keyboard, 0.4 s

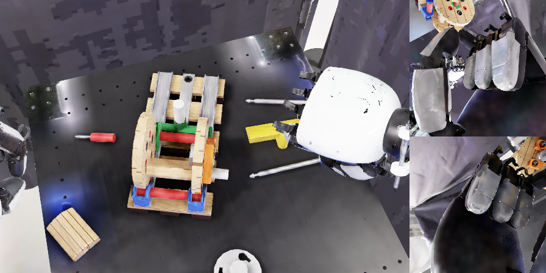R 141 538 280, -26 96 -7, 84 18 -52, 0, tips 34 82 66, 33 57 71, 25 75 6, 39 75 -6, 52 74 -22. L -214 515 234, 62 77 18, 5 -27 96, 0, tips 24 -80 64, 23 -53 66, 23 -72 9, 39 -70 -3, 56 -67 -12. Camera 698, 0 87 49, 100 0 0

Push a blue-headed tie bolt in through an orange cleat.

R> d27 r1 w4 i2 q7
